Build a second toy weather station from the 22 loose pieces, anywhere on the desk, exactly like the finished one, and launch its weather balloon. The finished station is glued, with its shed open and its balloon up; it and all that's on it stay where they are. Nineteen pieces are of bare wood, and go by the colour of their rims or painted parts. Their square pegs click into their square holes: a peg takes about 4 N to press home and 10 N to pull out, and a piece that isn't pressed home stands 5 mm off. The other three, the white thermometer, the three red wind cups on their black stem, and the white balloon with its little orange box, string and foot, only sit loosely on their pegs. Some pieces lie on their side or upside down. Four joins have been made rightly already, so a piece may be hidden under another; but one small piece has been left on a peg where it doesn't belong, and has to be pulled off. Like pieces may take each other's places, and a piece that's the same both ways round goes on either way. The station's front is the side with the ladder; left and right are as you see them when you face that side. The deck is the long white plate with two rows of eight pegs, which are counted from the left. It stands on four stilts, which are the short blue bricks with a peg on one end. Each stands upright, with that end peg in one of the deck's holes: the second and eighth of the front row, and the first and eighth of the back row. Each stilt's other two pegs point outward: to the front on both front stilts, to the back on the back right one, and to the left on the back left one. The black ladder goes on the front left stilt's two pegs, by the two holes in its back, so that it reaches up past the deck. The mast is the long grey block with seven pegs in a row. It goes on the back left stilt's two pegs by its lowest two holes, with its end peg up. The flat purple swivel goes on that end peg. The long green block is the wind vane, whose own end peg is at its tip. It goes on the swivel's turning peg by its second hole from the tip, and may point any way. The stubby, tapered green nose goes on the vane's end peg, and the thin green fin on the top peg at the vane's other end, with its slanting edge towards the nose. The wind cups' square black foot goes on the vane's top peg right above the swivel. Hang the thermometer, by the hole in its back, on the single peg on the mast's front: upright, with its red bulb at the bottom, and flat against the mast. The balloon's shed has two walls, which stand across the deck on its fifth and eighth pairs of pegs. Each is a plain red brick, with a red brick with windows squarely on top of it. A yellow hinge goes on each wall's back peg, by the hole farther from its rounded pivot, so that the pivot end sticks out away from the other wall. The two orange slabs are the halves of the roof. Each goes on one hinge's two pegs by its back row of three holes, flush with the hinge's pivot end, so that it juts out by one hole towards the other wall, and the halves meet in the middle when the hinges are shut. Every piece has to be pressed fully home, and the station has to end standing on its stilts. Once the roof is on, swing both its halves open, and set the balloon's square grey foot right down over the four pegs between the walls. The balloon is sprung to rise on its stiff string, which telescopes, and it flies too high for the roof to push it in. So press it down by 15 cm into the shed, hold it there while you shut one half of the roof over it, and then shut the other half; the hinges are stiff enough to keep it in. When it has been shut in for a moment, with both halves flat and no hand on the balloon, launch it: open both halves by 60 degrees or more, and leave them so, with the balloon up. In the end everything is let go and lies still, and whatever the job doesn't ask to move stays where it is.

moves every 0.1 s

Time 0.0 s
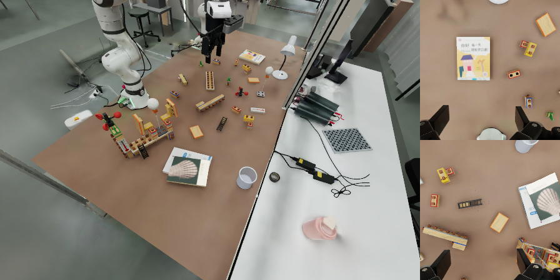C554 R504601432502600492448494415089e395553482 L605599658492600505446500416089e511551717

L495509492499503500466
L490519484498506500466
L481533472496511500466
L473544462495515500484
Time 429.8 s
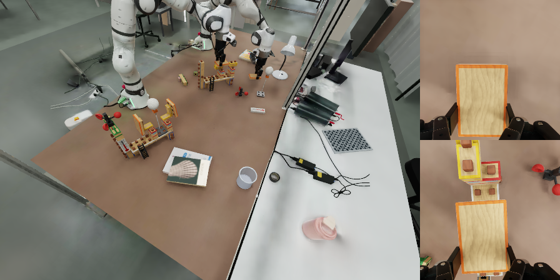C554 R521670554502600500538500408063e418563505 L608708576500600501496499600064e543595667

R500505500
R500503500
hold
R500503500
R500505500
R500510500
R499515500
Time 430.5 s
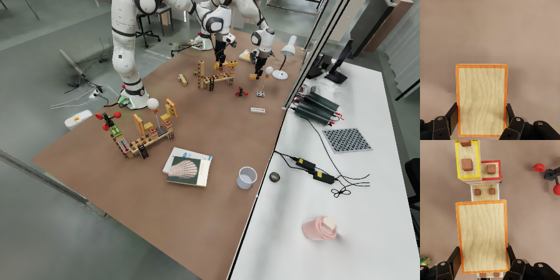C554 R521671554502600500538500408063e418563505 L608708576500600501496499600064e543595667

R499518500
R499521499
R499519499
R499517499
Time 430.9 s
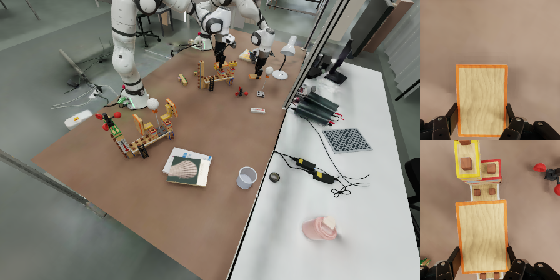C554 R521672554502600501538500408063e419563505 L608707576500600501496500600064e543595667

R499517500
R499517500
R499511500
R500505500
R500502500
R500499500
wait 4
L500487500
R500500500500500500490 L500474500500499500490
R500500500500500500514 L500475500
R500500500500500500514 L499480501
R500500500500500500514 L497489502
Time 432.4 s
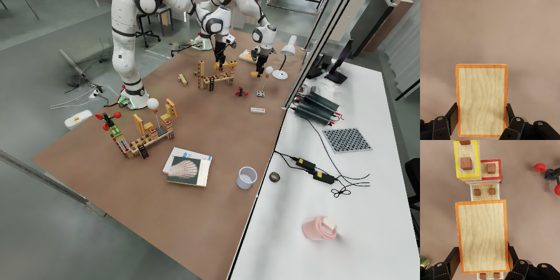C554 R521672554502600501538500408073e419563505 L609701575500600500496500600064e542593668

R500500500500500500508 L497496502
L496500502
L497500502
L497500502
L497500502
L497500502
L497500502
L497500502
R501488500 L497478502500498501490
R500477500 L497456502500496501490
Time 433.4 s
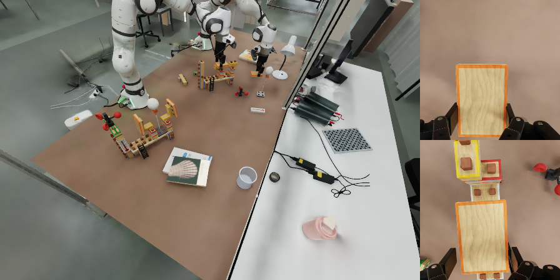C554 R522671554502600501538500408077e419563505 L608700575500600501496499600064e542592669

R504467495500501499500 L497431502500495500490
R507460489 L498415500499494500490
R520461473500504496483 L499409500499493500490
R532465460500506494483 L499410499499493500490
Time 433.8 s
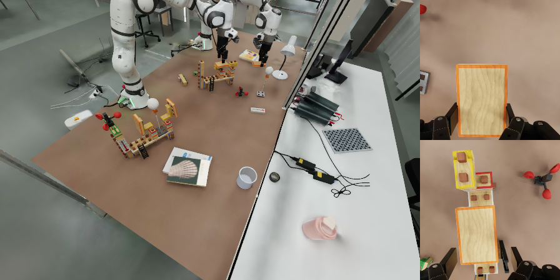C554 R526661550505600501536499407068e417562503 L608675576500600501491499600064e539584673

R544472447499508492484 L499415498499493500490
R552476439499509491500 L500418496499493500490
R557482436499509490500 L494421493500493500490
R562488437499509489500 L489422491500493500490
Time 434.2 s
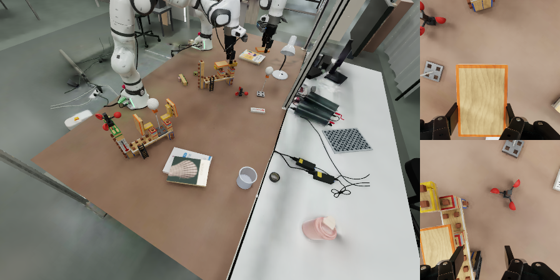C554 R540653532513599501526498404060e419562499 L607649578499600501486499599064e536579675

R564504439499510488500 L472431486499492500490
R566518441498510488500 L457440483499491500490
R564535444499510488500 L439458481499491500490
R561546447499510488500 L428471482500492499490
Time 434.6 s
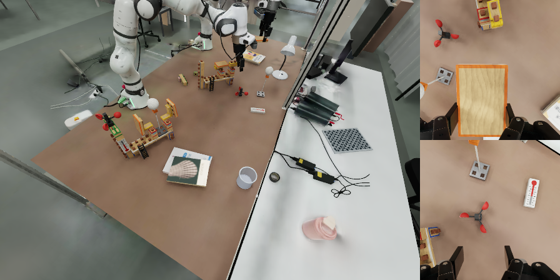C554 R558657513525597500515496401060e426567495 L594631573499600500479500598064e531576675

R557555451499510488500 L421486485500492499490
R554559454500510488500 L417497490500493500490
R551562457500510488500 L419510494500492499490
R550562458501510488500 L423519495499492499490
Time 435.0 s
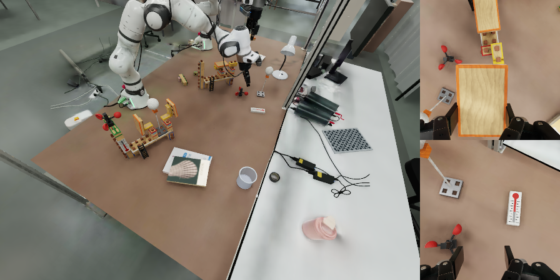C554 R572675498536593499506497400060e437577492 L568629567498600501473499596064e522570677

R549562459501510489500 L437539498499492499490e478477521
R549561460502510489500 L451556500499491499490
R547555464502509489500 L474571503500492498490
R544550469502509490500 L493578506500492497490
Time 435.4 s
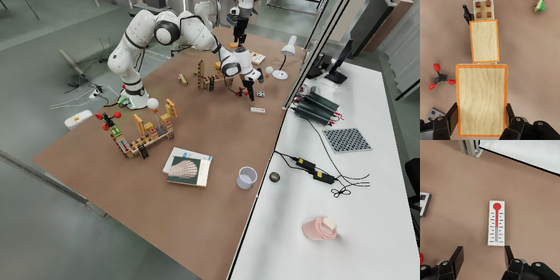C554 R584694485545589497497498400060e447590488 L551644565496600501466498594064e517566680

R538541479502507492500 L504572507500494497490
R534534487502505494500 L508564505499495497490
R525519496501503495500 L509550502499496496490
R518508501501502496500 L510541500499497496490
